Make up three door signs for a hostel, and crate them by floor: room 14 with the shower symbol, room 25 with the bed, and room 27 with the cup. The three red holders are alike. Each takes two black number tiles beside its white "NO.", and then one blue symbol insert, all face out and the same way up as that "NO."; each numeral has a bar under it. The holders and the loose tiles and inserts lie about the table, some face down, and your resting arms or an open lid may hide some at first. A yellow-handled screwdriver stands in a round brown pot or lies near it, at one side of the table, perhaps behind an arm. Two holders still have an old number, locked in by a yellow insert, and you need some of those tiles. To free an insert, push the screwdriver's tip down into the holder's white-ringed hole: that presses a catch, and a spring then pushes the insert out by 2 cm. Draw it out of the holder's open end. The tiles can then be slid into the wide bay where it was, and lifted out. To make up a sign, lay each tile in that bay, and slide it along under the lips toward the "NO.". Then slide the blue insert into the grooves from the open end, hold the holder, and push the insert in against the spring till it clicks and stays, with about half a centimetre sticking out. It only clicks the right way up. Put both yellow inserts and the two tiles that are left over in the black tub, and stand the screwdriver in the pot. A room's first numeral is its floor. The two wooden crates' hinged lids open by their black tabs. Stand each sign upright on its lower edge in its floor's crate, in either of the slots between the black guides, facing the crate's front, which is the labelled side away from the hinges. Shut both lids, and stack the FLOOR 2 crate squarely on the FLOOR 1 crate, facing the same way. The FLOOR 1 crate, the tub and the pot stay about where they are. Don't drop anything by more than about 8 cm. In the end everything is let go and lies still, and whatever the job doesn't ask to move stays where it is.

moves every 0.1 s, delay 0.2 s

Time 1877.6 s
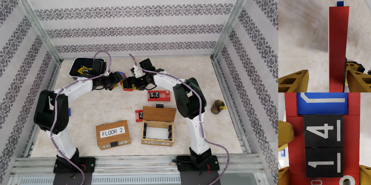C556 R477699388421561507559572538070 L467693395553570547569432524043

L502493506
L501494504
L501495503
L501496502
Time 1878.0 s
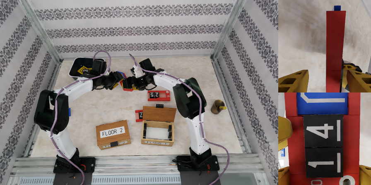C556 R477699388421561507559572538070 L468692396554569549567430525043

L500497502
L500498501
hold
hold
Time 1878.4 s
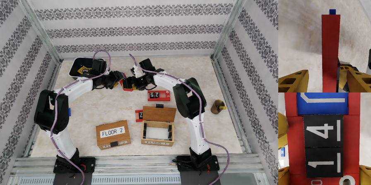C556 R477699388421561507559572538070 L468691397554568549567430524043

hold
hold
L499501499499500501465
L499501499499500501465
L499501499499500501482
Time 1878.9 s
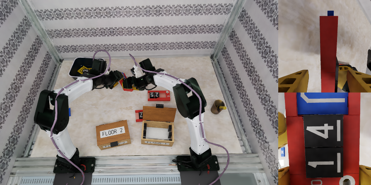C556 R477699388421561507559572537070 L468691397554568550567430524035

L500501499499500500493
L500501499499500500493
L500501499499500500493
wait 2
R500500500500500499522
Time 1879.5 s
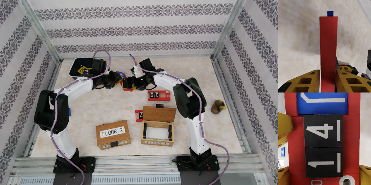C556 R477699388421561507559572537070 L468691397554568550567430524016

R500500500501500499522
R500500500501500499515
R501502501 L500495501
R501504501 L501493502503500499490
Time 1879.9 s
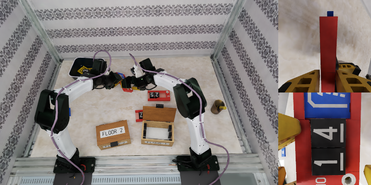C556 R477698388421561507559572538090 L467693396553570548568431526016

R501505501 L501493502503500499490
R509501498498500498500 L501493502503500499490
R518498495497499498500 L501493502
R527491493497499498500 L501494502
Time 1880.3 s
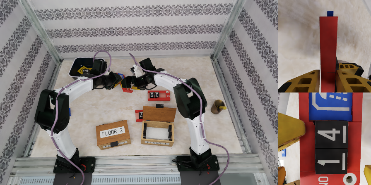C556 R477697388421561507559571539091 L467693396553570548568431526016

R531484493497499499500 L501493502
R529482492497499500500 L501494502
R520488489496498500500 L501495501
R515494490496499500500 L500496500
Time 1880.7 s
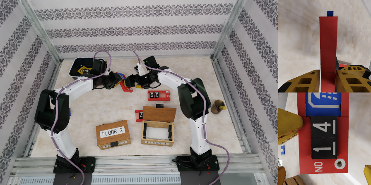C556 R484694388422562509560570538091 L468693397553570549568431526016

R512497492496499500500 L500497499
R511498494496500500500 L500497499
R505501494496500500500 L500498498
R499504494496499501500 L500498498
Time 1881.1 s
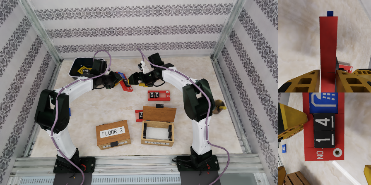C556 R489690388423563509561569538091 L468692397553569549567430525016

R494506493496498501500
R493507494497499501500
R491509494497499501500 L500503498
R490510494496499501500 L500503499
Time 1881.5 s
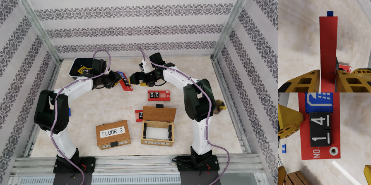C556 R489689388423563510561569538091 L468691397553568550567430524016

R491509495497499501500 L500503499
R493508497497499501500 L500503499
R495508498497500501500 L500503499
R495509498497500501500 L500503499
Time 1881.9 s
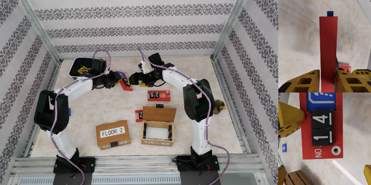C556 R488690387423563509561569538091 L468691397553568550567430524016

R495509498497500501500 L500503499
R495509498 L500503499
R496508498 L500503499
R497508498 L500502499
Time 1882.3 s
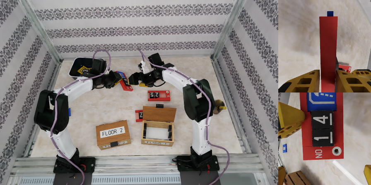C556 R488690387423563509561570538091 L468691397553568550567430524016

R499508499 L500502499
R500508499
R500507500
R500505500
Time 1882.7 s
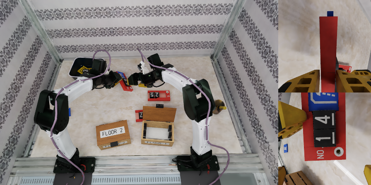C556 R487690387422562508560571537091 L468691397553568550567430524016

hold
hold
hold
hold
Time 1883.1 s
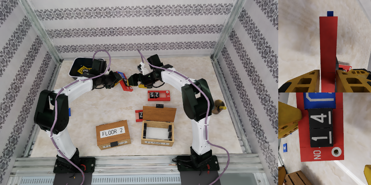C556 R487692387422563507560571536091 L468691397553569550567430524016

R493501503501500501500
R486504506502500502500
R481508506
R481508505
R484505505502500501500
R487501507503500501500
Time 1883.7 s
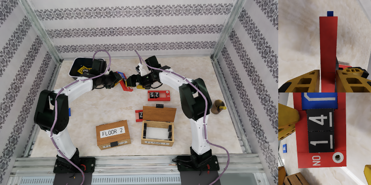C556 R482696387422562506559572536091 L468691397553569550567430524016

R491498508503501501500
R492497508503501500500
R492496508504501500500
R491497507504500500500
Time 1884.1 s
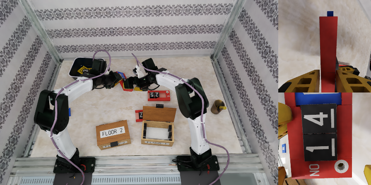C556 R480698386421562504559572536091 L468691397553569550567430524016

R491497508504501500500
R492497509504501500500
R494494510504501500500
R496492510504502500500
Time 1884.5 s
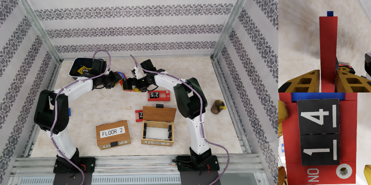C556 R478700385421562503558573536091 L468691397553569550567430524016

R497491510504502500500
R497490510504502500500
R497490510505502500500
R497490510505501500500
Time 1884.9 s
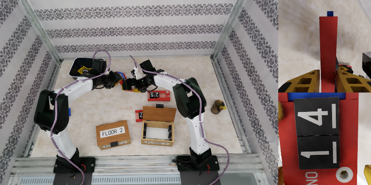C556 R478701385421562503558573536091 L468691397553569550567430524016

R498492509504501500500
R499495507503501499500
R501500503
R502503501
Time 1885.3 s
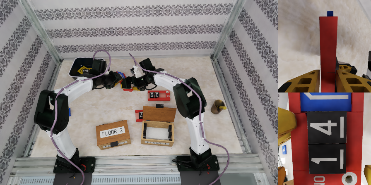C556 R476698388421561505558572538091 L468691397553569550567430524016

R501503500
R501503499
R501502499
hold
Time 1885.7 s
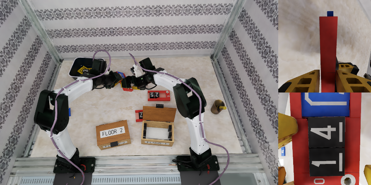C556 R477698388421561507559571538091 L468691397553569550567430524016

hold
hold
hold
hold
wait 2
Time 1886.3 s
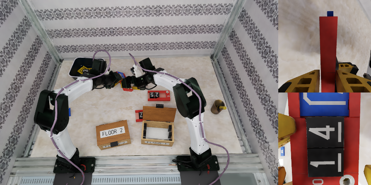C556 R477698388421562507559571539091 L468691397553569550567430524016

R500501499499500500469
R500500499500500500469
R500500499500500500483
R500499499500500501490
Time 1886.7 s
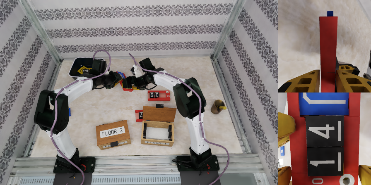C556 R477698388422562506559571539073 L468691397553569550567430524016

R500500499500500501490
R499500499500500501490
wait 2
L500500500500500500522
L500500500500500500522
L500500500500500500517
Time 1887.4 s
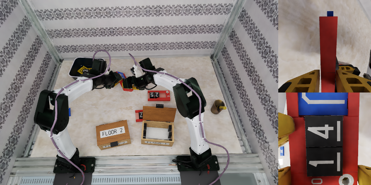C556 R477698388422562506559571538070 L468691397553569550567430524020

hold
R499496501
R498496501
R498496501 L493498494498501501500
